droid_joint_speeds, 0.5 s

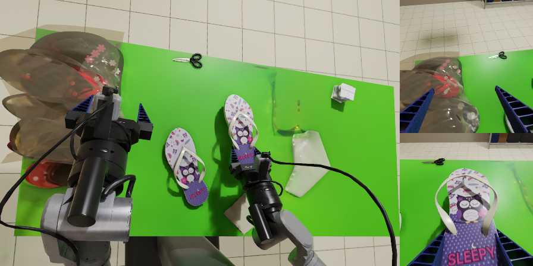R joints 10 -28 38 -110 43 38 -23, 348 -170 60, 86 6 -52, 7 -100 0, 71. L joints -8 10 8 -138 16 83 93, 441 228 274, 81 -12 -57, -15 -99 -1, 103. Camera 298 196 883, 12 -25 -96, -3 -97 25

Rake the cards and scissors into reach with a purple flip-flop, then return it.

[-1.30, -0.17, -0.14, -0.12, -1.99, 1.44, -0.82, 0.71, 0.00, 0.00, 0.00, 0.00, 0.00, 0.00, 0.00, 0.00]
